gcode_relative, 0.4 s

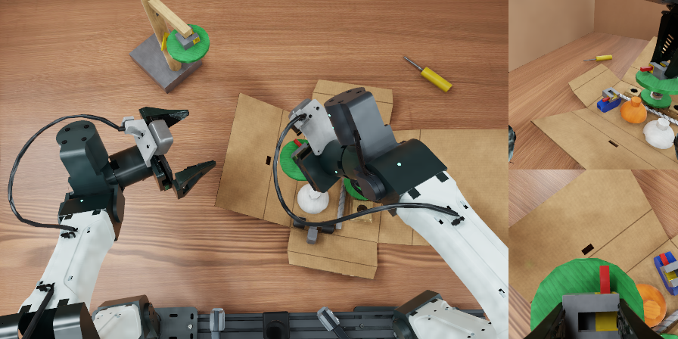R 284 -55 182, 37 46 -81, 69 -72 -9, 33. L 306 133 208, 45 -88 -17, -89 -46 0, 94. Camera 20 2 890, 32 4 -95, -1 -100 -5

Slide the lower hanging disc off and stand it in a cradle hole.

T1 G91 G1 X-19.5 Y-41.6 Z-11.0 A-1.2 B-0.8 C-2.2 S0.0
T2 G91 G1 X0.0 Y0.4 Z0.0 A0.0 B0.0 C0.0 S94.1
